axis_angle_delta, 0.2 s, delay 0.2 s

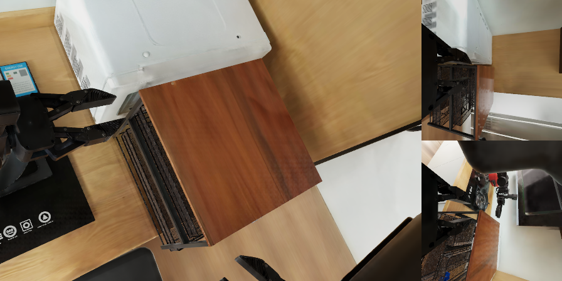R 69 -140 243, 88 40 -25, 42 -91 0, 43. L 399 -28 250, 6 -99 -14, -100 -6 0, 38. Camera 197 153 817, 16 -51 -85, -36 -83 43

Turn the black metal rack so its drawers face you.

right position: -0.3 0.0 -0.4; rotation: -0.29 0.93 0.23 0.9; gripper: 4.4
left position: 0.0 0.0 0.0; rotation: -0.80 -0.59 -0.06 0.1; gripper: 3.9
